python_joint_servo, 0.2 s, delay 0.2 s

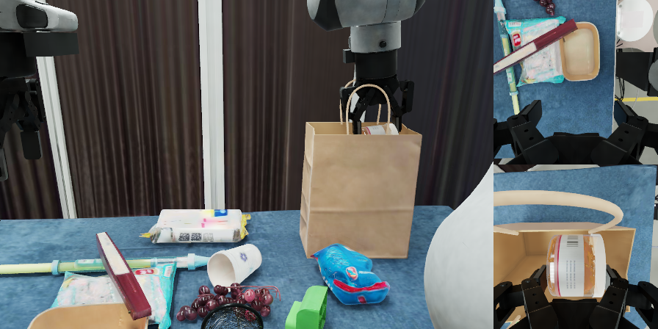R joints 13 16 -18 -103 -2 119 -46, 628 -310 260, 0 -11 -99, -3 -99 11, 63. L joints 0 -39 0 -154 -1 112 44, 325 244 296, -3 -1 -100, -100 -1 3, 85. Camera -186 -27 462, 95 -3 -32, -3 -100 0
right.servo_j([0.222, 0.276, -0.308, -1.804, -0.033, 2.080, -0.809])
right.gripper.move(0.063)
left.servo_j([-0.007, -0.689, -0.002, -2.685, -0.010, 1.959, 0.770])
left.gripper.move(0.085)

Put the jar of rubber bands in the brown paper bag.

right.servo_j([0.211, 0.328, -0.295, -1.863, -0.020, 2.196, -0.807])
right.gripper.move(0.023)
